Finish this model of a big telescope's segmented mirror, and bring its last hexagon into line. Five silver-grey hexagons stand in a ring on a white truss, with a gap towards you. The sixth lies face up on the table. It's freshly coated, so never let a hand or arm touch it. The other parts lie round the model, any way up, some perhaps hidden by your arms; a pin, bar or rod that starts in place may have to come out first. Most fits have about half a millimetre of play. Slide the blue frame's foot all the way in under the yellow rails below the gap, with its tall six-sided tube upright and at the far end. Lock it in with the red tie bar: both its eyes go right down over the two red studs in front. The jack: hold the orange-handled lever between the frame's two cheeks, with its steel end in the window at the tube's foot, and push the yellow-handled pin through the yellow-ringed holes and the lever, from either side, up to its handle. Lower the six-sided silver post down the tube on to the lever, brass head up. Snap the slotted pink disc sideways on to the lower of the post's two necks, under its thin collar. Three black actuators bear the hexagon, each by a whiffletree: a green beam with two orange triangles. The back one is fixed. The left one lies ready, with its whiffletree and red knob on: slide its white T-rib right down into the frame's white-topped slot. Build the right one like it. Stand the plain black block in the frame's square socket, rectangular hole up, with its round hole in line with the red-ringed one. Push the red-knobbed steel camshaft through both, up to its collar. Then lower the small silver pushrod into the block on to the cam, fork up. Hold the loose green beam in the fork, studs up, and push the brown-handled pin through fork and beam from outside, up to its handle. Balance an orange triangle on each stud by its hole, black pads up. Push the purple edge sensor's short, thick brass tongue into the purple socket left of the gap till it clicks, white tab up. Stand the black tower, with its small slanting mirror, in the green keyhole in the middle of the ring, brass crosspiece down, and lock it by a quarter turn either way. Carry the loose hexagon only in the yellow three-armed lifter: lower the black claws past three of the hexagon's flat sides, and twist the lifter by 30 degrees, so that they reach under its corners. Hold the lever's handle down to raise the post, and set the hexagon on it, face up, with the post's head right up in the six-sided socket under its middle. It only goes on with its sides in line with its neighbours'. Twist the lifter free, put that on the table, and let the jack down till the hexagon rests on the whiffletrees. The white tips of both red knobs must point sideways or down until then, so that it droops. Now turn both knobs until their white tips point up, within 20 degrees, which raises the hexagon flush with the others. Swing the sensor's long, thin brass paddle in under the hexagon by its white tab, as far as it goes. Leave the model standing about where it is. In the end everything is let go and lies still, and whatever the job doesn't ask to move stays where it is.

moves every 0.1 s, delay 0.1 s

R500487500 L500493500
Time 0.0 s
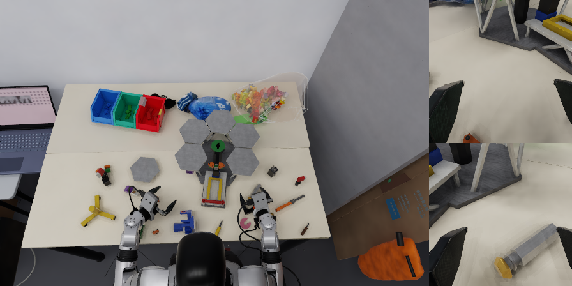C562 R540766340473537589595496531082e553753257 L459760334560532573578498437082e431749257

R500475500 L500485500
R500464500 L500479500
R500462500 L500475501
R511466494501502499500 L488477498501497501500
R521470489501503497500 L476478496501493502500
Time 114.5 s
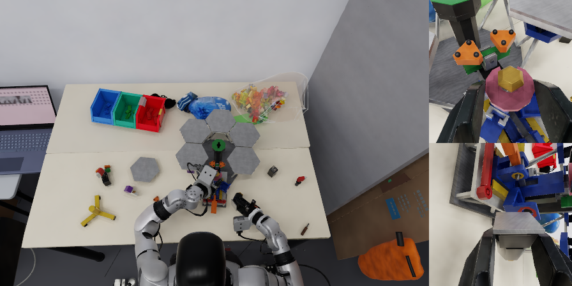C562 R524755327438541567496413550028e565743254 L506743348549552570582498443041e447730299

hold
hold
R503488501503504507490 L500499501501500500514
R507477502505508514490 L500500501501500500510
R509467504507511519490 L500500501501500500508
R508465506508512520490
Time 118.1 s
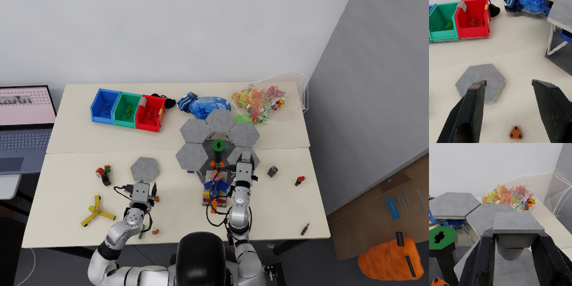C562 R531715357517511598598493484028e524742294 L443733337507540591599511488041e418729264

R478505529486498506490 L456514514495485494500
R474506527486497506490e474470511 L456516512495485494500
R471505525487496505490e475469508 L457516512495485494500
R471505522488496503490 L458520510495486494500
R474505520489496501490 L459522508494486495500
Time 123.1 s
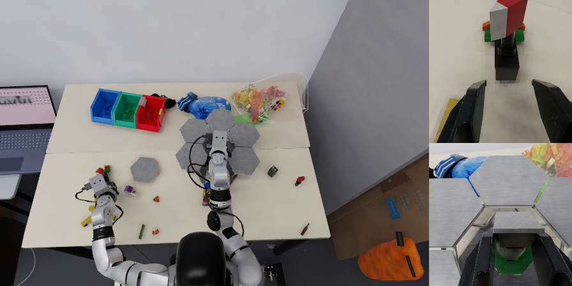C562 R508727378505550586600502493028e510719301 L395764344466565569589498546041e421731271

R498505500
R499502500
R499502500
R499502500
R499502500
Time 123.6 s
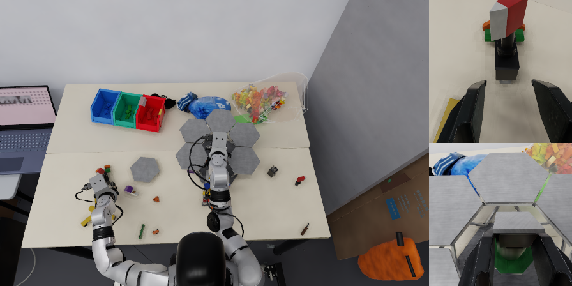C562 R508728378505550587600502493028e510720301 L395764344466565569589498546041e421731271

R499501500
R499502500
R499502500
R499502500
R498501500500492500490
R497501500500485500490
R498501500500479499490
R497502499500478499490
R497501499500478500490
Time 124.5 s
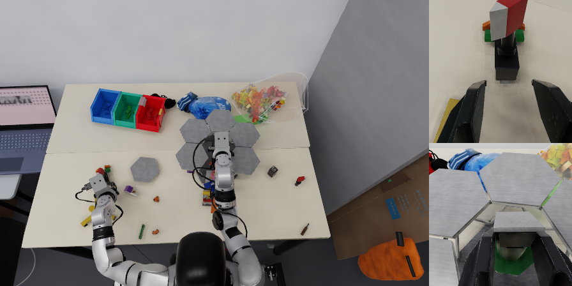C562 R508728378489549586599502511028e515722303 L395764344466565569589498546041e421731271

R495502499500477500490
R495502499499477500490
R497501499500478500490
R496502498499478501490
R498501499500478501490
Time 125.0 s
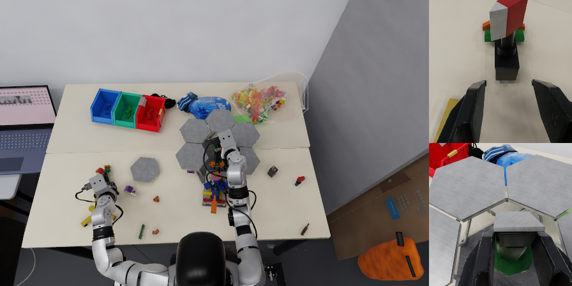C562 R507728377461549578590501544028e526721305 L395764344466565569589498546041e421731271

R496501499499477501490
R497501499499478501490
R498501499499486502518
R498502499500494502518
R499500500500499502514
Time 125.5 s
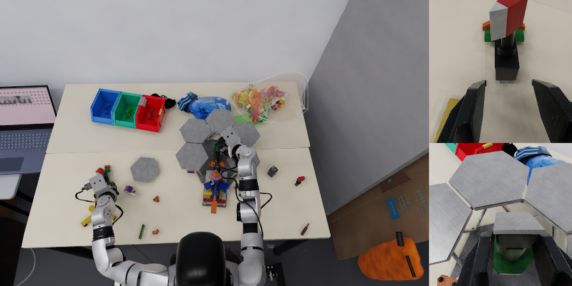C562 R507729377441551563573500568036e532714306 L395764344466565569589498546041e421731271

R499496500
R499496500
R499496500500500503500
R499497500
R500498501500508502500
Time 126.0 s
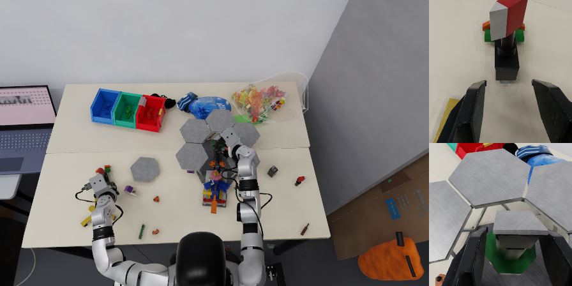C562 R506729377441550563573500568044e532715306 L395764344466565569589498546041e421731271

R501498501500516501500
R502496501501521501500
R504498501500523500500
R507499501500524499500
R508500501500524499500
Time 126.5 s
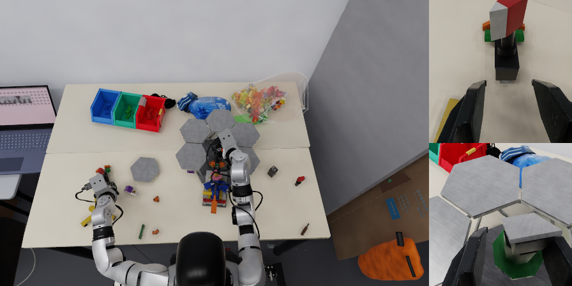C562 R505729377455549575586502550044e527721305 L395764344466565569589498546041e421731271

R506502500499523499500
R505502500499523499500
R508501501499524499500
R508499501500524499500
R505501500500524499500
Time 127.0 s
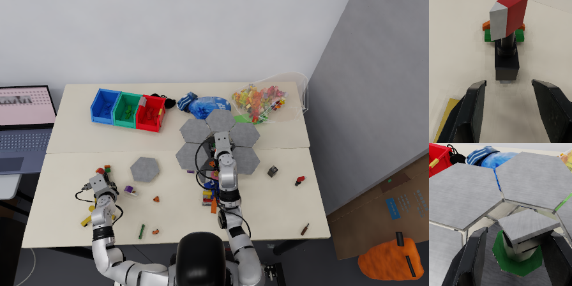C562 R506729377482549585598503518044e517722303 L395764344466565569589498546041e421731271

R507501500500524499500
R506500501500516498500
R506501501500508498500
R504501501500502497460
R501499500501501497460
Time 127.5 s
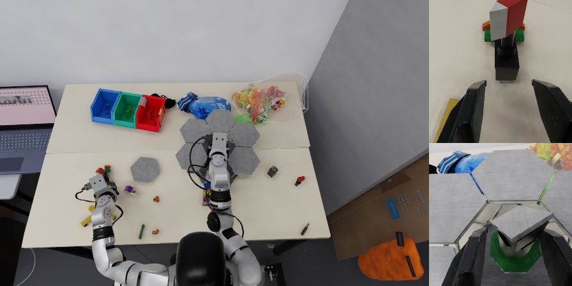C562 R507729377503550587600504494038e510720301 L395764344466565569589498546041e421731271

R499499500500500497470
R499499500501500497471
R499499500500499498471
R499499500501492498490
R498500500501485499490
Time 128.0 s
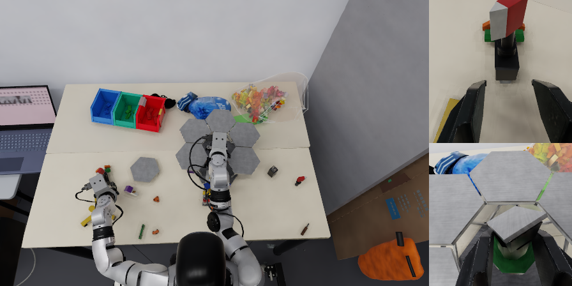C562 R507729378503550587600503495030e511721301 L395764344466565569589498546041e421731271

R499499500500480499490
R498499499500478499490
R498499499500478499490
R496500499500478500490
R499499500500479500490
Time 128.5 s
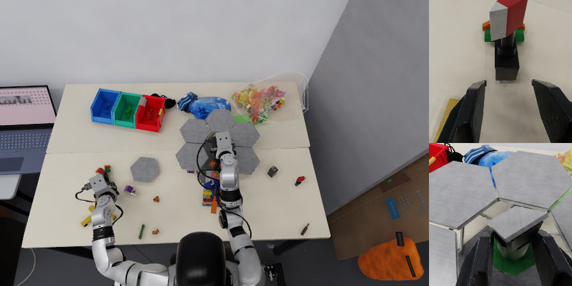C562 R507729377477550584597502525030e520722304 L395764344466565569589498546041e421731271

R496500499500478501490
R495499499501477501490
R496499499501477501490
R496499499500478501490
R498499500500478501490
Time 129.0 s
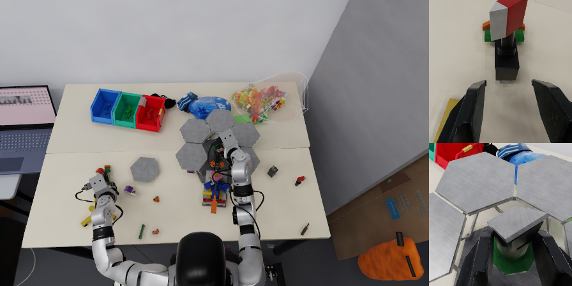C562 R507729377452550572583501555030e529720305 L395764344466565569589498546041e421731271

R497500500500486502490
R499499500501493502490
hold
hold
hold
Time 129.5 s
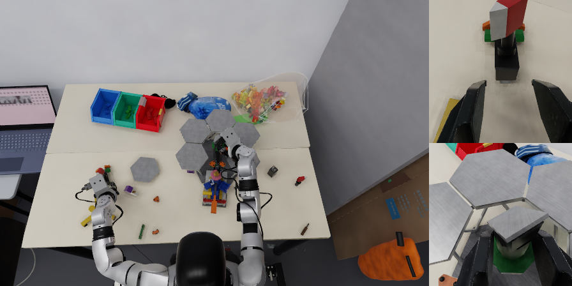C562 R506729377441551563574501567030e532714306 L395764344466565569589498546041e421731271

hold
R499498500501494502490
R498498499502488502490
R498500498501490502490
R499500499501495501490e499482500
Re499491500
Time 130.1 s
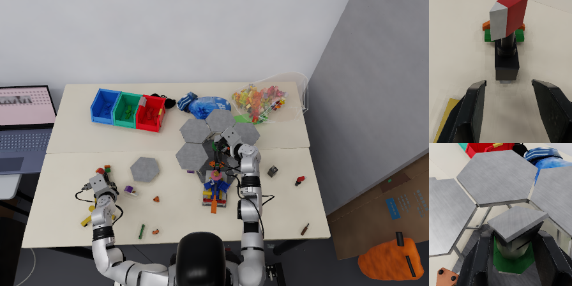C562 R506729377435550558567501574030e532708306 L395764344466565569589498546041e421731271

hold
hold
hold
R498498500
R499499500
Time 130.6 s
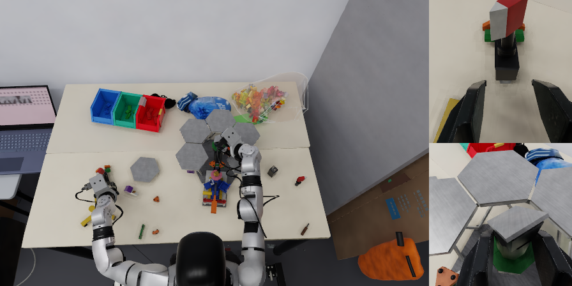C562 R506729377435550558566500575030e532707306 L395764344466565569589498546041e421731272

R499499500500500502514 L497506506
R499499500500500501513 L494511511499500502500
R499499500500500501511 L491514515499500504500
L491517514497500504500
R502498500 L492515512498500503500
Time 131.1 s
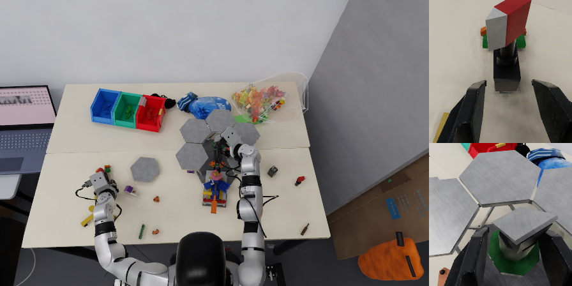C562 R506729376434549557566501575042e532707306 L394766348466564569589499545041e423731276

R501498500 L493514508498500502500
R504496497 L495512506
R508494494 L496510508
R508491491e517518497 L498507505
R506488490 L499505502
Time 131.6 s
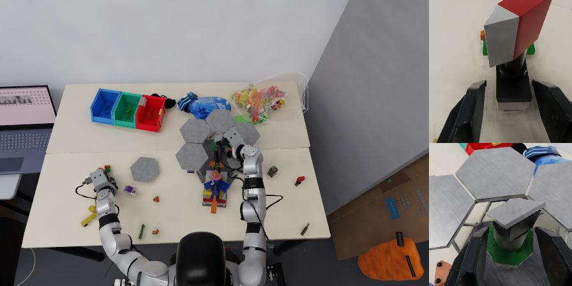C562 R508729376435549558567501574042e536711306 L391771352465565568589500546041e426730283

R507489490 L502502501
R508490490 L502502501
R507494483505494499500 L503502502499501501460
R508497476510488497500 L503502502499501501460
R501498469514484497500 L502501502499501501474
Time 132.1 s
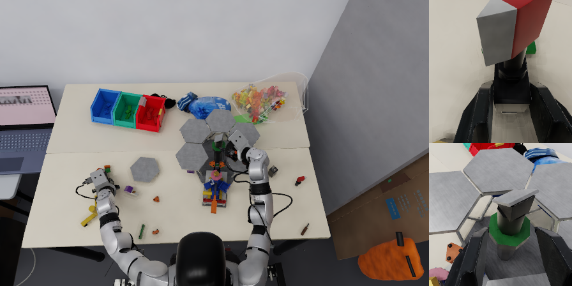C562 R513726370434549557564498576042e542717303 L391772352465565568589501545026e427730284

R497495468516483497500 L502500501500500500475
R492494466517482498500 L501500501500500500475
R493497466517483498500 L502500501500500500475
R492497465518483500500
R492498465518484501500
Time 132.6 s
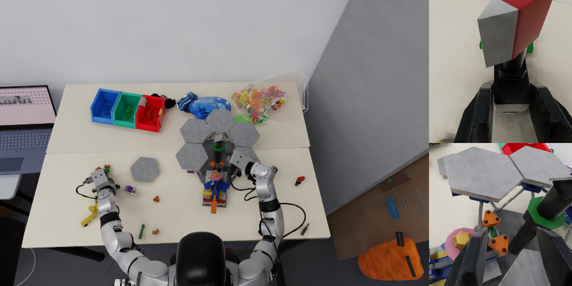C562 R511729356423542547542479588042e552729295 L391772352464565567589502545026e427730284

R491496467518484503500
R491494468518485504500
R492494470518486506500
R493494471518487508500
R495492474518489511500
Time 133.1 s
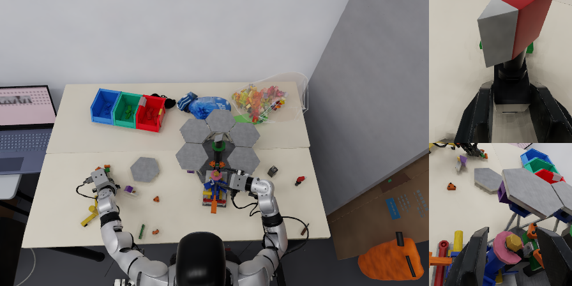C562 R506731340410529534521459589042e556739286 L391772352464565567589503545026e427730284

R497490477518490513500
R500490481517493514500
R503490483517495515500
R506492486516498516500
R508493488516499517500
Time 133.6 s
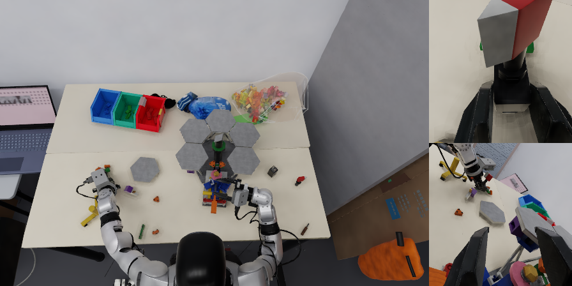C562 R503728330403502524518442579042e552747279 L391772352464565567589502545026e427730284

R510494490516501516500
R512496491515502516500
R512499491515503516500
R512501491515504516500
R510503490515504515500
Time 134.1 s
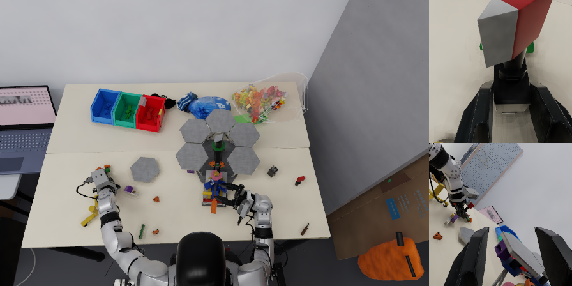C562 R505725326406472520534432565042e546752276 L391772352464565567589502545026e427730284

R509505489514504513500
R507506491510503509500
R504507493508503507500
R502507493506502506500
R500507493506502506500e499501498
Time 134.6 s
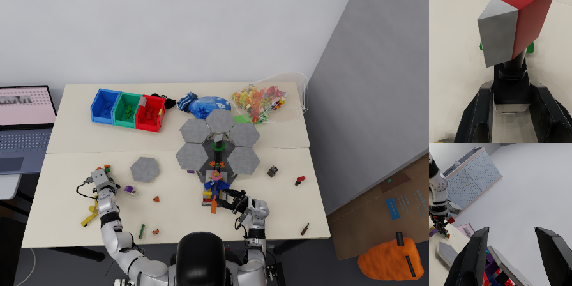C562 R507726322413453515548428550042e540755275 L391772352464565567589502545026e427730284

R500506493506501506500e501500499
R499506494504500505500
R500505497501500504500
R500504499
R500504499
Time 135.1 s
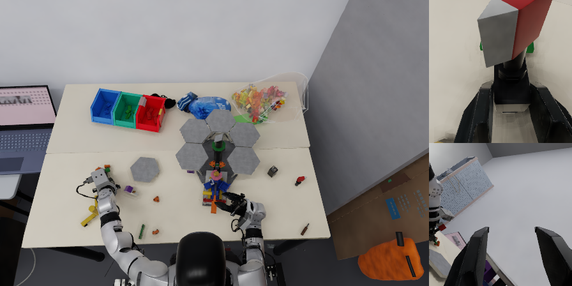C562 R507727320417446512553428544042e539755275 L391772352464565567589502545026e427730284

R500504499
R500504499
R500503500
R500502500
hold
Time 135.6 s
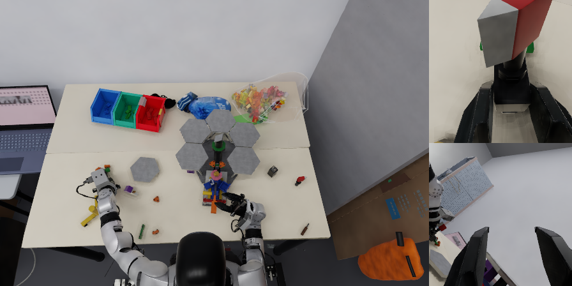C562 R507727320417446512553428545042e539755275 L391772352464565567589502545026e427730284

hold
hold
hold
R497496502499495496500 L500494500
R495492503499490493500 L500488500
R493491504497489491500 L499482500
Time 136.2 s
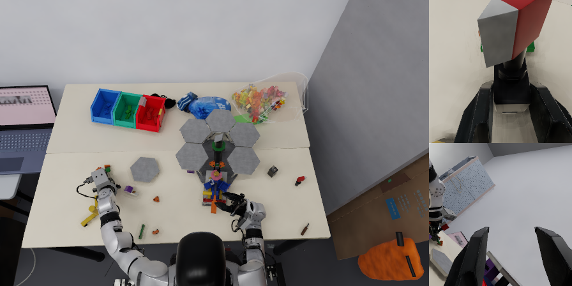C562 R507727320415448511550427547042e540754275 L392771352465565567589502545026e426730284

R493492504495491492500 L496478500
R491493503496495495500e511494504 L509476497502506501490
R489493503498498498500e506496503 L523474494503511502490
R489494501 L528474497504513501490
R494495500 L534473498505515502490
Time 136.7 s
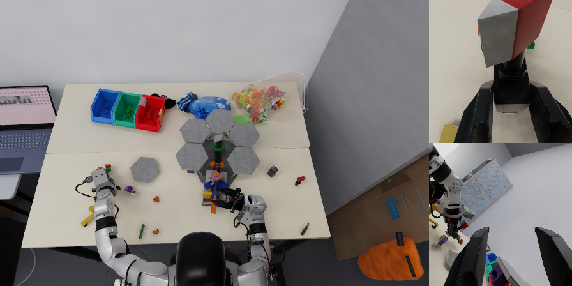C562 R503725321410456505539426555042e544752279 L395765350469566569593504538026e423729278

R498496500 L534474495504515503490
R500497500 L531478494504514504490
R500497501 L532478495505514503490
R501497501 L533480493505514504490
R501497500 L531482492504513503490
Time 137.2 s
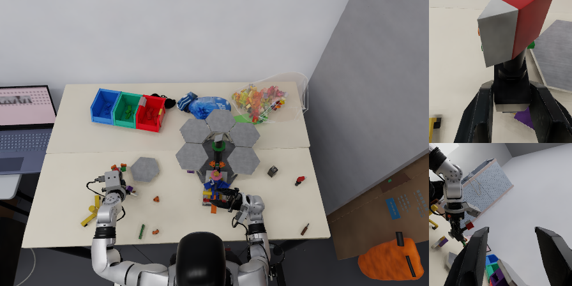C562 R502724321410457505539426556042e544752279 L410759347483563575598508516026e419729270

R501498500 L533483492504513503490
L533484490504513503490
L533485489504513502490
L533486488504513501490
L535486488505514500490
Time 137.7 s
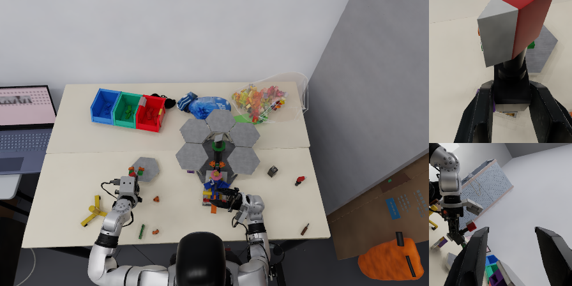C562 R502724321410456504539426555042e544752279 L426755342498561579599511494026e418728265

L535487488505514500490e500504492
L535487487506513499490e501506493
L536487487506513497490
L535489486505513497490
L536487486505513495490
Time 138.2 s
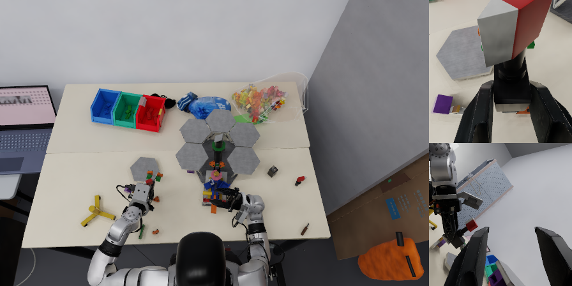C562 R502724321410456505539426555042e544752279 L443752336516558580596511473026e418730262

L537487485506513493490
L534487487506511492490
L533485488507511490490
L534482487507511488490
L528485489506509489490
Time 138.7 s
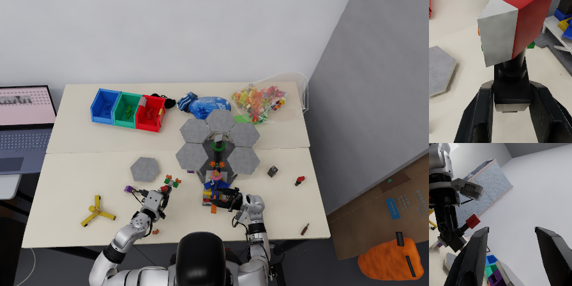C562 R502724321410456505539426555042e544752279 L459748329537549579589505455026e419732260

L527481491507508487490
L529478490507509484490
L520483493506506488490
L518481495506505487490
L519478495507505484490
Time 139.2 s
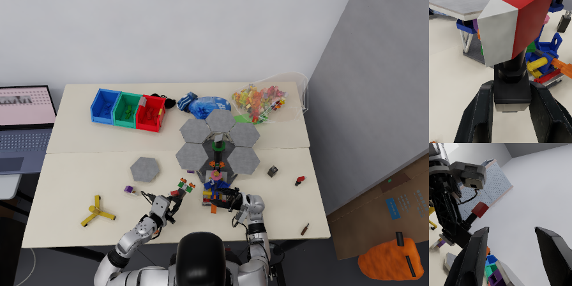C562 R502724321410456505539426555042e544752279 L472741325556534576582494443026e421737259

L522472495509506480490
L521471495510506480490
L518472497510505480490
L517471497510505479490
L515472498510505479490
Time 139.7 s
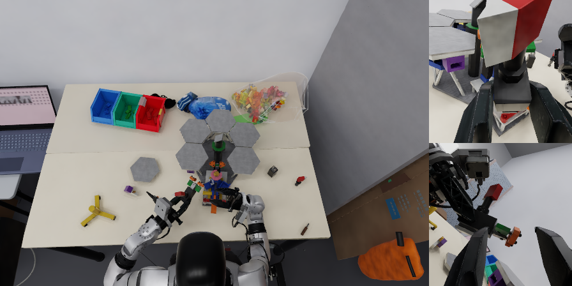C562 R502724321410456505539426555042e544752279 L482730323568507573572480434026e426744259

L514474498509505480490
L509483500506503487490
L509487500505503489490
L509489499505503489490e508506502
L510489499505503488490e509507502
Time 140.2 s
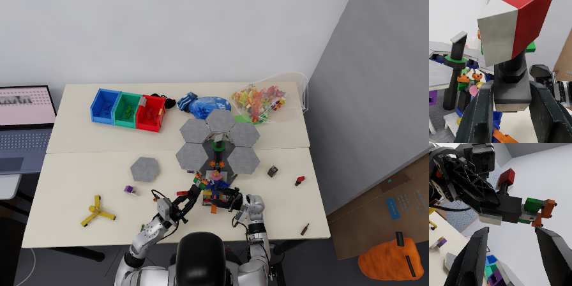C562 R502724321410456505539426555042e544752279 L487721323572483567562473427026e432749260

L508491499504502490490
L508493499503502492490
L507495499503502493490
L508496498502503494490
L508496498502503494490
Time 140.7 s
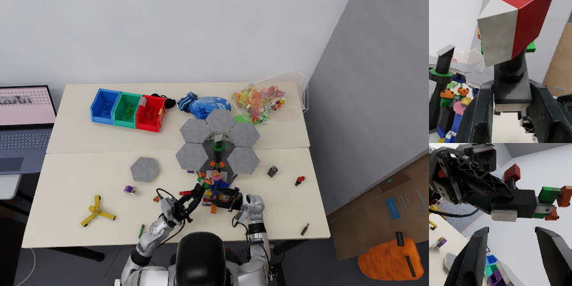C562 R502724321410456505539426555042e544752279 L491718323572471563556470423026e436752261

L508495498503503494490
L505496499502501496490
L502498499
hold
hold
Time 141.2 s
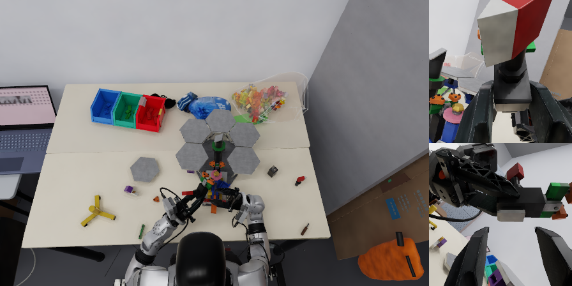C562 R502724321410456505539426555042e544752279 L493717322572466561553469421026e438753262

L500498499
L500498499
hold
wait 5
R493495501
R486491501
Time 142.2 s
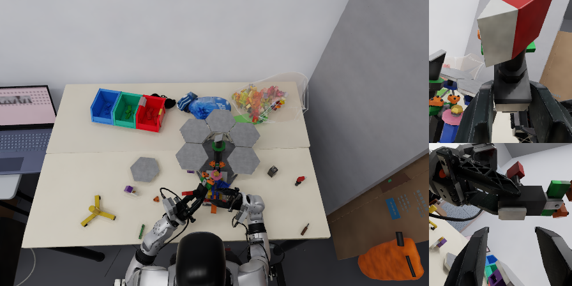C562 R502723321410456505539426555042e544752279 L493716322571465561552469421026e438753262

R484492501
R487495500
R490498500
R490498500
R490498500
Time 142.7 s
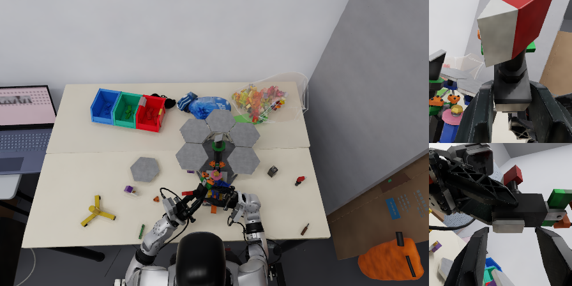C562 R498720322411456505540426554042e542752280 L493716322571465561552469421026e438753262

R490498500
R492499499
R495500499
R496501499500499499460
R497502499499499499460
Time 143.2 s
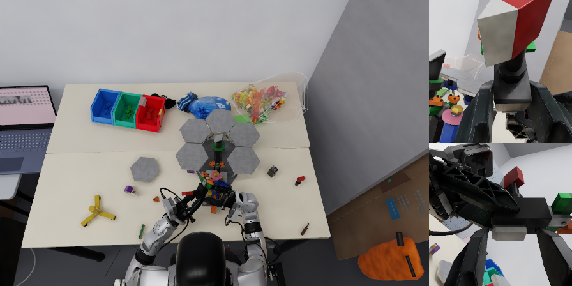C562 R495719322410456505539426554035e541752280 L493716322571465561552469421026e438753262

R499500500499500500472
R499500500499500500472
R499500501499500501472
hold
hold
